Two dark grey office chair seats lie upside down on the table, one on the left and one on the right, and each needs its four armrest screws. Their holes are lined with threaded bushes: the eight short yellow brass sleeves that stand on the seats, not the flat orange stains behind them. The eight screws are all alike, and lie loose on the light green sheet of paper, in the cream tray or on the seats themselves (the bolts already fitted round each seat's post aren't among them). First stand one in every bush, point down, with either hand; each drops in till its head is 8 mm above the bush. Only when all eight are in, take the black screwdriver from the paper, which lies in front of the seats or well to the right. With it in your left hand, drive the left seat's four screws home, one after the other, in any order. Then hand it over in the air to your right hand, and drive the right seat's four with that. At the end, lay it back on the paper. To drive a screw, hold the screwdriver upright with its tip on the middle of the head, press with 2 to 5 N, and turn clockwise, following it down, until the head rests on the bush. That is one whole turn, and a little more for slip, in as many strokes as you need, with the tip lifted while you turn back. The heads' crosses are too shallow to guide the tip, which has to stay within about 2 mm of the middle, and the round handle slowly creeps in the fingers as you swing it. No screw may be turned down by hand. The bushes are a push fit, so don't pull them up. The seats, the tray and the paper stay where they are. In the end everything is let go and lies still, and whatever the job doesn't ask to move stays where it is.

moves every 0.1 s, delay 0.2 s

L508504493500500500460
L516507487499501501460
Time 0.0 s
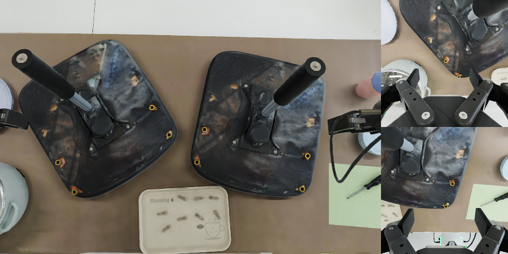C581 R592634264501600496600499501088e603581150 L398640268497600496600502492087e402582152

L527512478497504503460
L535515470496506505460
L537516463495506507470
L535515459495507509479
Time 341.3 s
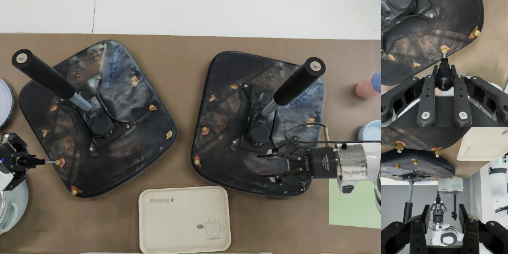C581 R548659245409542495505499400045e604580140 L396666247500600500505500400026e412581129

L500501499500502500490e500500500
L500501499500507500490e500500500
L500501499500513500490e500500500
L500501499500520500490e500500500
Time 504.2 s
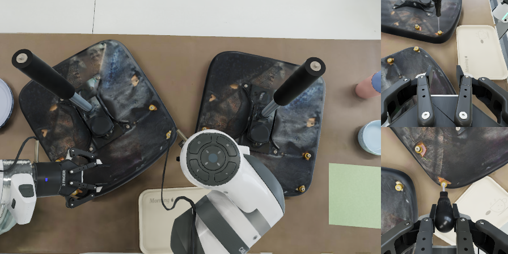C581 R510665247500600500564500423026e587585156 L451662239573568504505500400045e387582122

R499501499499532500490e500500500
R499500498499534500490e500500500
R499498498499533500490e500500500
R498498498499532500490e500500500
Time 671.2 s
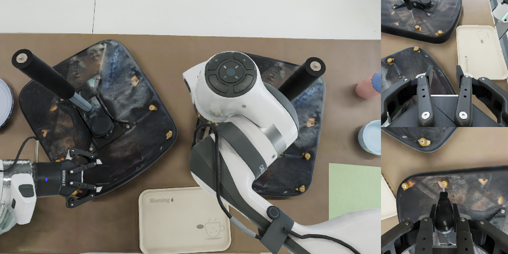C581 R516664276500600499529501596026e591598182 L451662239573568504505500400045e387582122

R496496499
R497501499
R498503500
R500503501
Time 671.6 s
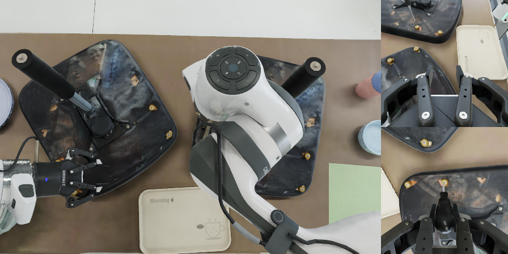C581 R516660275500600499529501596026e591598182 L451662239573568504505500400045e387582122

R501503502
R501503502
R501503502
R500503501
R499503501
R499502500
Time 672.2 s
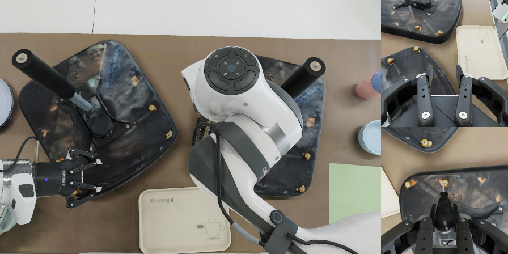C581 R516660275500600499529501596026e591598182 L451662239573568504505500400045e387582122

R499502500
hold
hold
hold
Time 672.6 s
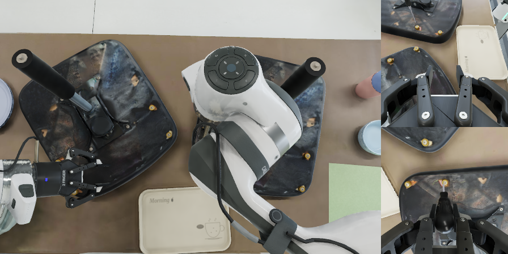C581 R516661275500600498529502596026e590598182 L451662239573568504505500400045e387582122

hold
Re500499499
R499500501501495500490e500499499
R499501501501489500490e500499499
R499501501501483500490e501499499
R500502501501478500490e501499499
R500503501501473500490e501499499
R500504501501469500490e501499499
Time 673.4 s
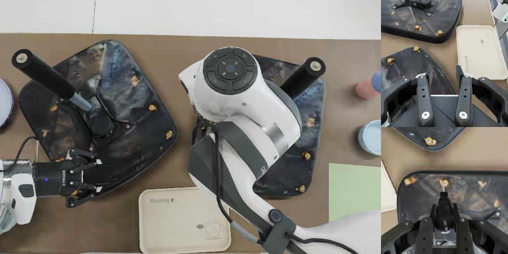C581 R516661275500600498517502599026e590599182 L451662239573568504505500400045e387582122

R501505502501466501490e502499499
R501505502501465501490e502499499
R501505501501464500490e502499499
R502505501500465500490e502498499
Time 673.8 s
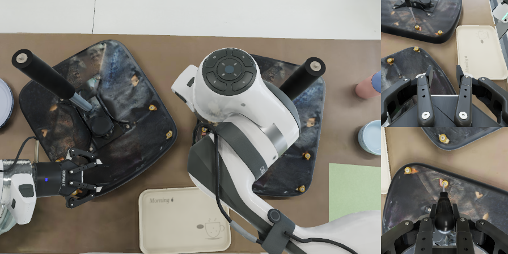C581 R516661275500600498484502599026e590599182 L451662239573568504505500400045e387582122

R502504501500467500490e502498499
R501504501501470501490e502498499
R500504500501475501490e502498498
R500504500501480501490e502498498
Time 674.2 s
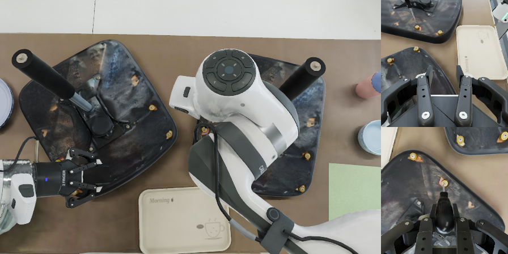C581 R516663275501600498450502587026e590599182 L451662239573568504505500400045e387582122

R501502499500486500490e502498498
R502501499500492500490e502498498
R502500500500497500490
hold
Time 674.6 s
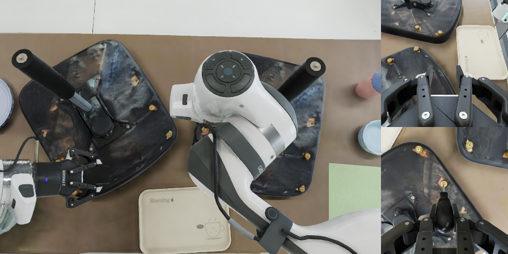C581 R515663275501600499433501574026e590599182 L451662239573568504505500400045e387582122

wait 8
R500501499
R500502499
hold
hold
hold
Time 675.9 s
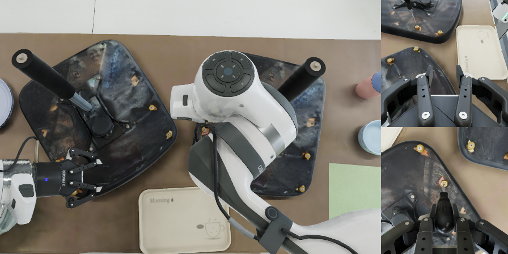C581 R516664275501600498432502573026e591599182 L451662239573568504505500400045e387582122

R499500500
R499501500
hold
hold
R500501500
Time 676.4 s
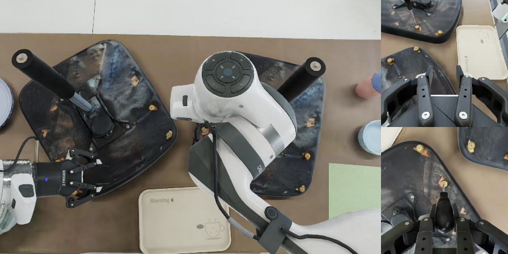C581 R516664275501600499432502573026e591599182 L451662239573568504505500400045e387582122

hold
hold
hold
R500500499
R500501499
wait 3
R500500499
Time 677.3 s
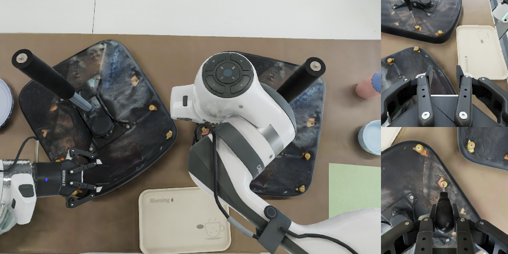C581 R516665275501600499432501573026e591599182 L451662239573568504505500400045e387582122

hold
R500501499
hold
hold
hold
R500501499
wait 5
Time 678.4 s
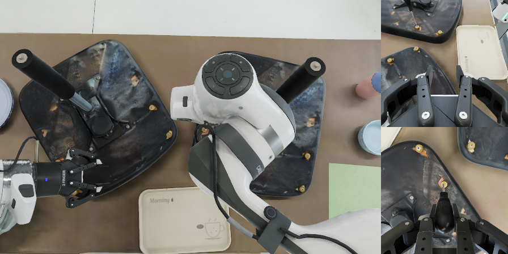C581 R516665275501600499432501573026e591598182 L451662239573568504505500400045e387582122

hold
hold
hold
hold
R500501500
hold
R500502500
hold
R500502500
R500502500
R500502500
R500502500
R500502500
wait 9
R500502500500503500490e501499499
R501502500500511500490e501499499
R501501500500521500490e501499499
R502501500500530500490e501499499
R502501500500534500490e501499499
R502501500500532500490e501499499
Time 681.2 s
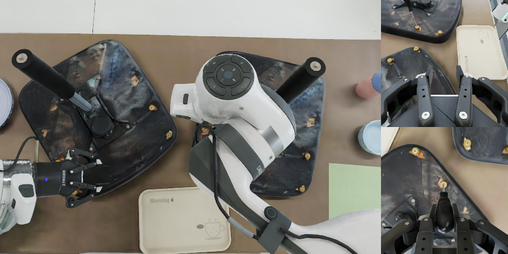C581 R516665275500600499442501582026e591598182 L451662239573568504505500400045e387582122

R502501499500525500490e501499499
R502501499500515500490e501500500
R502501499500507499490
hold
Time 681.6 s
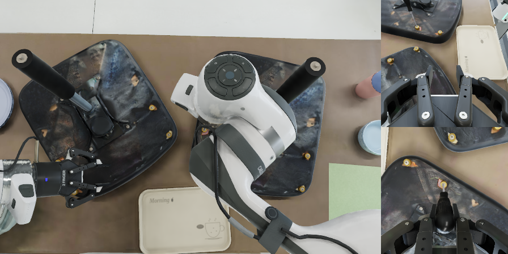C581 R516665275500600499470500595026e591598182 L451662239573568504505500400045e387582122

hold
hold
hold
R505490499
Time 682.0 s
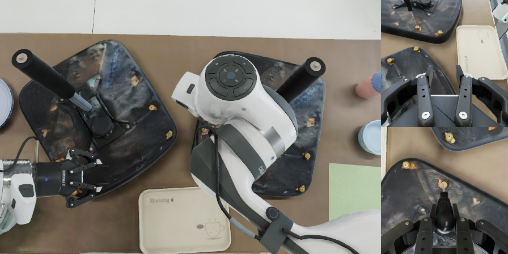C581 R516665275499600499474500597026e592598182 L451662239573568504505500400045e387582122

R509480497
R522473493500501500490
R533466490500501502490
R541463486501501504490
R534469487
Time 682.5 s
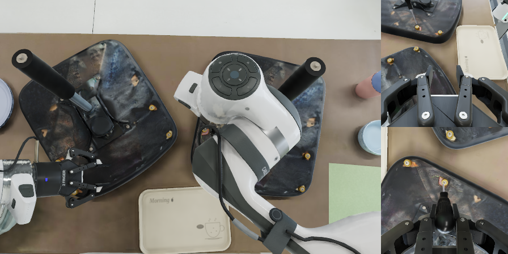C581 R518664275499600499475501597026e593597180 L451662239573568504505500400045e387582122

R536475486503500504490
R535481485503500506490
R540483485504501508490
R533485489504500506490
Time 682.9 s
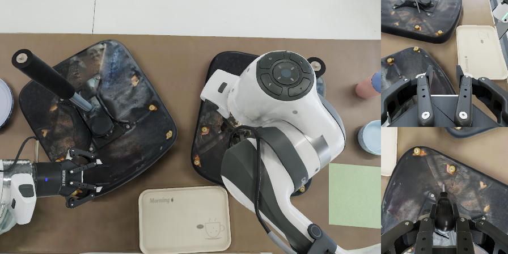C581 R529657271495600498478501598026e597590171 L451662239573568504505500400045e387582122

R536485488505501506490
R535485486505501507490
R539485485505502509490
R532484490505501507490
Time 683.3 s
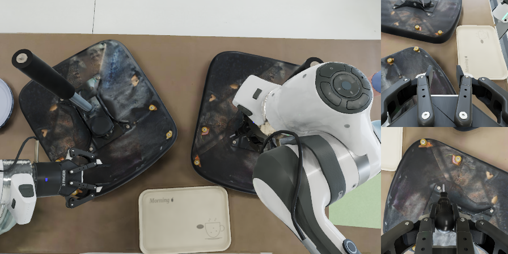C581 R540656268488599499482499598026e599584159 L451662239573568504505500400045e387582122

R534483490506501507490
R533484489506501508490
R537484487506501510490
R529484490506500508490
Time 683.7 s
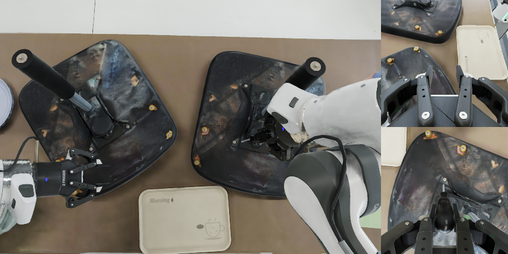C581 R551656264480598500486498599026e597581148 L451662239573568504505500400045e387582122

R530484490507500508490
R529485489507501510490
R533486487506501511490
R525485491506500509490
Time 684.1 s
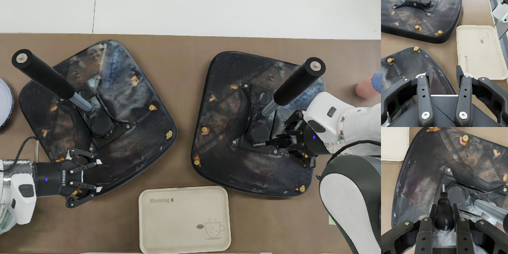C581 R563657260472596502491495600026e595580140 L451662239573568504505500400045e387582122

R526485490506500509490
R525486489506500510490
R530486487505500511490
R523485490505499509490
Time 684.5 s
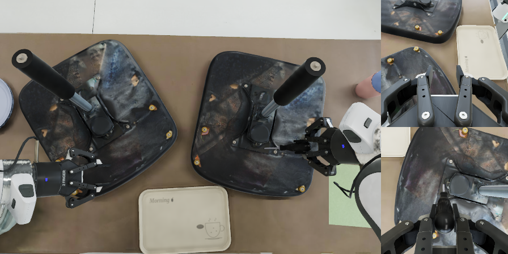C581 R574658257463593505497493600026e595580134 L451662239573568504505500400045e387582122

R524485489504498510490
R524485488504498511490
R529486486504499512490
R521485490504498510490
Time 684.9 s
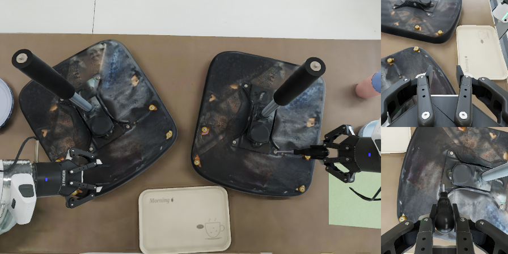C581 R586660253455589508502492600026e595580131 L451662239573568504505500400045e387582122

R522486490504498510490
R523486490505498511490
R528487488505499512490
R521486492505498510490
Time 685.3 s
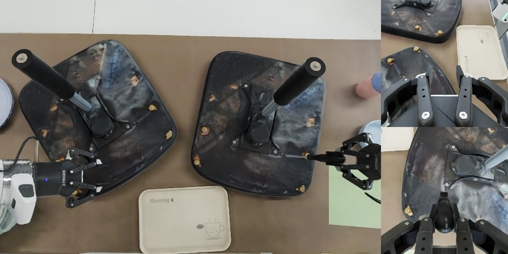C581 R596662249448585510507493600026e597580130 L451662239573568504505500400045e387582122

R523487492504498511490
R524488493504498511490
R529490493504499513490
R523490498504498511490
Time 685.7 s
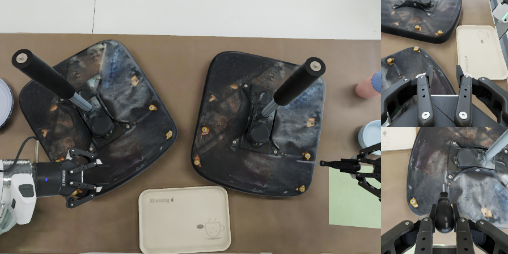C581 R606663244441580512511493599026e599580130 L451662239573568504505500400045e387582122

R525493500504498511490
R528495501503498512490
R533497500503498513490
R527495503503497511490
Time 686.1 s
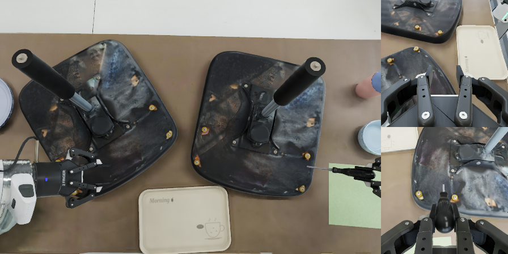C581 R616665240434574515515494599026e601579131 L451662239573568504505500400045e387582122

R530495504504497511490
R532495505504497511490
R538496504503497512490
R531493507504497510490
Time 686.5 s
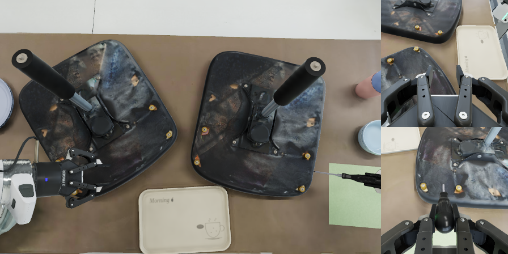C581 R625669235428568516519496598026e606579135 L451662239573568504505500400045e387582122

R535496507503497510490
R537499506503497510490
R541501504503497511490
R535499506504497509490
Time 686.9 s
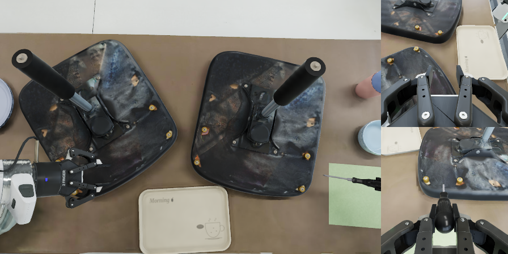C581 R634672232423561518521498598026e613580140 L451662239573568504505500400045e387582122

R537502506503497508490
R538505505503497508490
R542508503503496508490
R535504505503496506490
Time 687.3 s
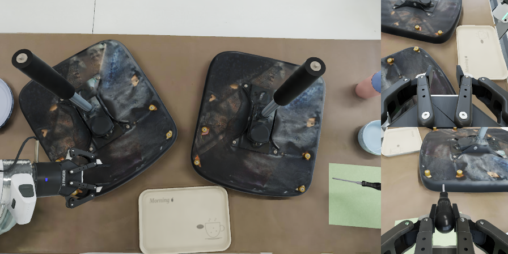C581 R644676229418554519524501597026e621582145 L451662239573568504505500400045e387582122

R537509504503495505490
R537513503503495504490
R540518501503495504490
R533513501503494503490
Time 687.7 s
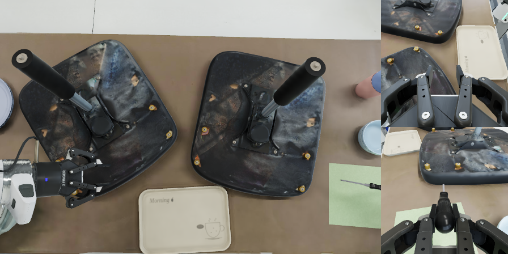C581 R653681227416549521525502597026e629585151 L451662239573568504505500400045e387582122

R532518501502494502490
R530522501502493501490
R525522502502493500490
R520521502502493499490
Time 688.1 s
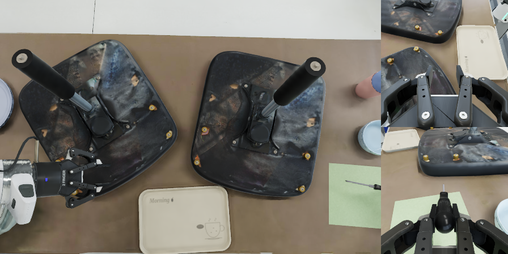C581 R660688225414546523527502596026e636589155 L451662239573568504505500400045e387582122

R516517504502493499490
R513513505502493498490
R512509506502494498490
R512507506502494497490
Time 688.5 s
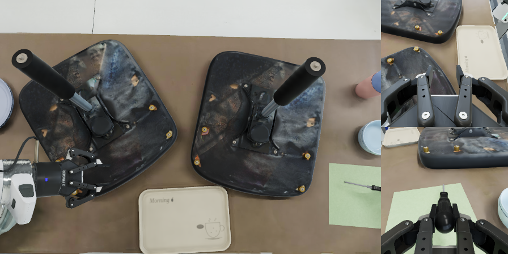C581 R663695224413544522526503596026e641593158 L451662239573568504505500400045e387582122

R511506506502494497490
R511506506503494497490
R511506506503494497490
R511507507502494497490
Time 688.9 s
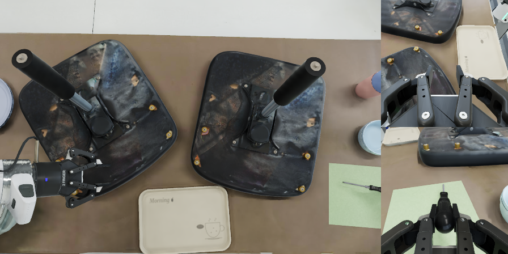C581 R663697224413544522526503597026e643594159 L451662239573568504505500400045e387582122

R511507507502494497490e511509504
R511507507502494497490e512509504
R510506506503494497490
R510505505502495497490
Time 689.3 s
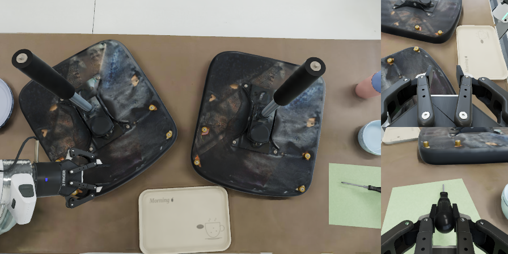C581 R664699224413544521525503597026e644595160 L451662239573568504505500400045e387582122

R510506505502495497490
R510507506502495497490
R511509506502494498490
R512511506503494498490
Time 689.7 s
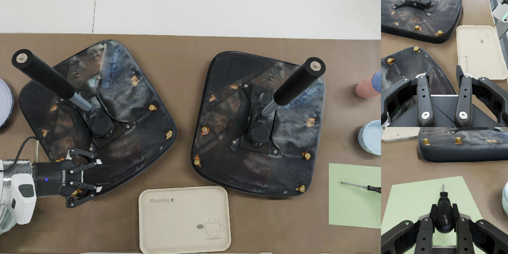C581 R664701224413545522526503597026e645595159 L451662239573568504505500400045e387582122

R513513506503494498490
R515514506503494498490
R516516507503494497490
R516518507502494497490e519516506
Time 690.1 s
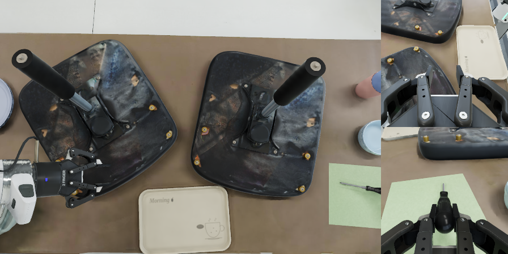C581 R665703223413544522526503597026e646596159 L451662239573568504505500400045e387582122

R516519507502494497490e520516505
R516519507502494497490
R514515507502495497490
R514515508502495497490
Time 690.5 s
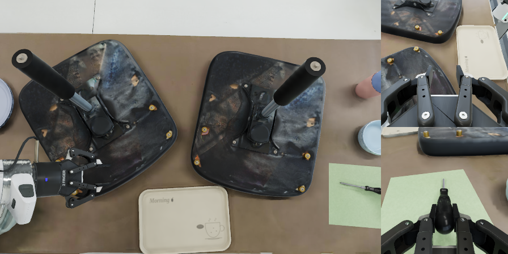C581 R666706223413544522525503597026e649598160 L451662239573568504505500400045e387582122

R513514508502494496490
R513511509502494496490
R513511509502494496490
R512511509503494496490
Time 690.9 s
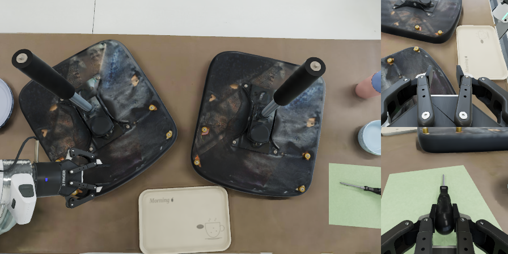C581 R667709222413544522526503597026e651599160 L451662239573568504505500400045e387582122

R512511509503494496490e514512502
R512511509503494497490e514512501
R512509509502494497490
R512507508502495497490
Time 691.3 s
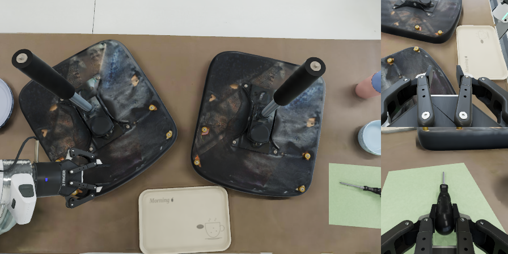C581 R667711222413544521525503597026e652600160 L451662239573568504505500400045e387582122

R512506508501495497490
R512506508501495497490
R512505508501495497490
R512505508501496497490
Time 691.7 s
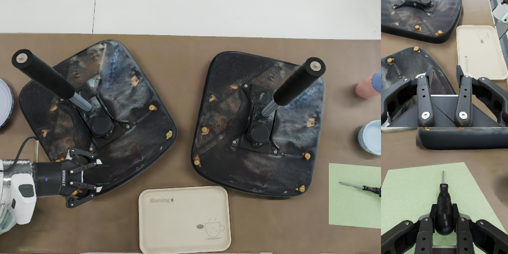C581 R667711222413544521525502597026e653601159 L451662239573568504505500400045e387582122

R511503507502497498490
R509501506
R506498503
R502497501
